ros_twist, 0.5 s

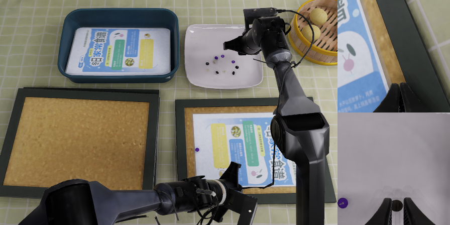R 593 -216 44, 40 6 -92, 11 -99 -2, 9. L 171 -179 25, 20 -55 -81, -86 30 -41, 0. Camera 3 -7 866, 41 1 -91, 2 -100 0

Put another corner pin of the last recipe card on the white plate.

right_twist: {linear: {x: 0.010, y: 0.004, z: -0.024}, angular: {x: 0.00, y: 0.00, z: 0.00}}
right_gripper: {position: 0.000}
left_twist: {linear: {x: 0.000, y: 0.000, z: 0.000}, angular: {x: 0.00, y: 0.00, z: 0.00}}
left_gripper: {position: 0.001}
